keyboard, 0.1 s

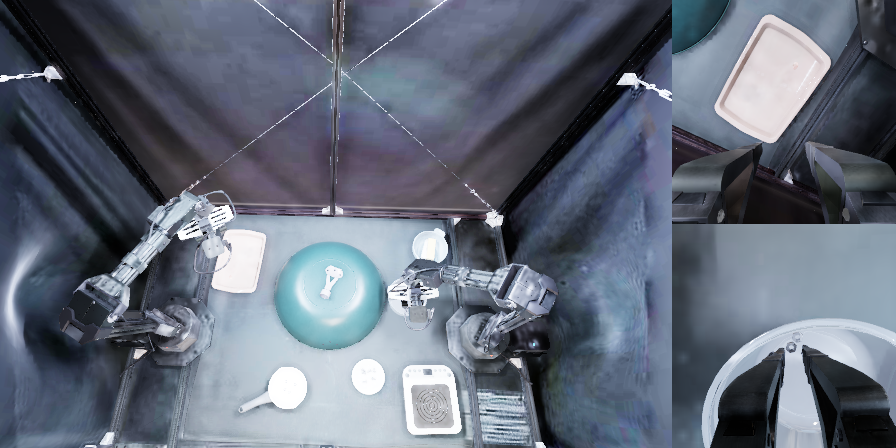R 265 1223 301, 6 96 -28, -100 6 -2, 12. L -337 1029 464, 0 100 2, -89 1 -46, 36. Camera 1236, 2 90 44, 100 -2 0

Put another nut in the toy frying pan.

R> f1 x7
